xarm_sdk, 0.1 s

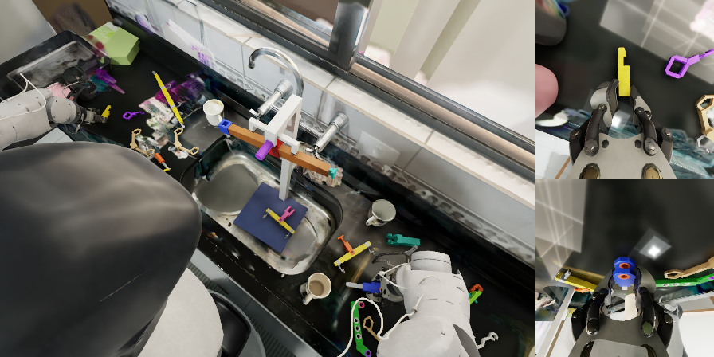R 424 -350 18, -9 15 -98, -88 -48 0, 35. L 316 769 14, 46 23 -86, 44 -90 0, 17. Camera 149 -174 931, 35 28 -89, 62 -78 0
right.set_servo_cartesian([423.9, -350.3, 17.6, 179.9, 10.0, -61.2])
right.set_gripper_position(244)
left.set_servo_cartesian([316.4, 768.6, 14.3, -179.9, -31.1, 25.8])
left.set_gripper_position(123)

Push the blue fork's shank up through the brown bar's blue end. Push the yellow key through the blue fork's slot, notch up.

right.set_servo_cartesian([423.9, -350.4, 17.6, 179.8, 10.0, -61.2])
right.set_gripper_position(170)
left.set_servo_cartesian([315.4, 767.6, 13.3, -179.7, -30.6, 25.7])
left.set_gripper_position(0)
